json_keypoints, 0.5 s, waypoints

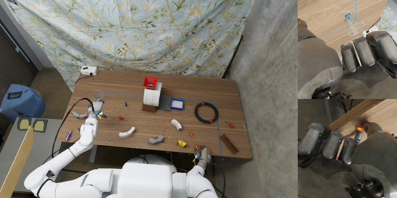R 327 -346 10, 53 25 -81, -40 91 2, 8, tips -30 -163 230, -30 -179 230, -9 -152 134, 12 -153 130, 32 -157 124. L 497 356 191, 24 10 -97, 90 36 26, 95, tips -66 118 226, -70 232 225, -23 155 128, -2 156 126, 18 164 119. Camera -106 5 1329, 54 2 -84, 6 -100 1
{"right": {"points": [263.3, -375.9, 107.2, 332.3, -359.1, 9.4, 320.8, -333.0, 9.9], "thumb": [-29.9, -162.9, 229.6], "index": [-29.5, -179.2, 229.8], "middle": [-9.4, -151.7, 133.9], "ring": [11.9, -153.3, 129.6], "little": [31.9, -156.6, 123.7]}, "left": {"points": [468.5, 344.4, 307.0, 548.5, 377.1, 205.8, 445.4, 335.6, 176.2], "thumb": [-65.9, 117.6, 226.2], "index": [-69.6, 231.9, 225.3], "middle": [-23.0, 155.3, 127.6], "ring": [-2.0, 156.2, 125.9], "little": [18.4, 164.2, 119.5]}}

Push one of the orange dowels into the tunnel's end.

{"right": {"points": [286.5, -369.6, 133.3, 351.8, -345.7, 35.0, 342.9, -327.8, 35.4]}, "left": {"points": [468.8, 344.7, 307.2, 548.7, 377.3, 205.9, 445.6, 335.7, 176.5]}}
